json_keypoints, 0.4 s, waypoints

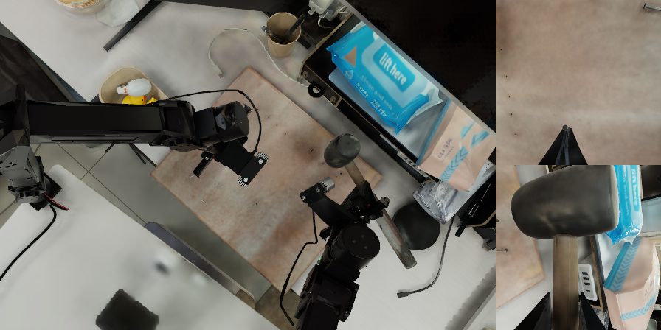R 406 -218 143, 84 20 -51, 55 -21 81, 20. L 334 27 60, 29 -28 -91, -95 3 -31, 1. Camera 180 -122 1022, 14 11 -98, 64 -77 0
{"right": {"points": [306.0, -241.9, 204.8, 395.3, -214.2, 127.0, 417.3, -222.6, 159.6]}, "left": {"points": [299.4, 60.6, 170.0, 324.4, 26.9, 57.0, 344.0, 26.2, 63.5]}}

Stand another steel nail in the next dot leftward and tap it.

{"right": {"points": [306.1, -242.1, 204.8, 400.8, -216.3, 135.1, 411.8, -220.5, 151.3]}, "left": {"points": [315.6, 61.1, 149.6, 362.4, 0.1, 57.0, 380.0, 7.5, 63.1]}}
